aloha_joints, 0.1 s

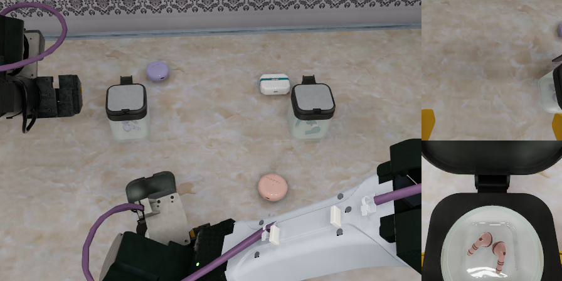R joints 76 106 59 -16 36 49, 188 58 57, 65 22 -73, 32 -95 0, 74. L joints -5 89 59 -16 -6 -7, 424 263 151, 70 1 -72, 2 -100 0, 93. Camera -120 5 703, 62 -3 -78, -5 -100 0
[-0.088, 1.556, 1.036, -0.278, -0.101, -0.118, 1.00, 1.323, 1.852, 1.031, -0.282, 0.632, 0.854, 0.80]

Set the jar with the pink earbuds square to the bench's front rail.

[-0.088, 1.556, 1.036, -0.278, -0.101, -0.118, 1.00, 1.361, 2.003, 1.296, -0.658, 0.781, 1.269, 0.65]
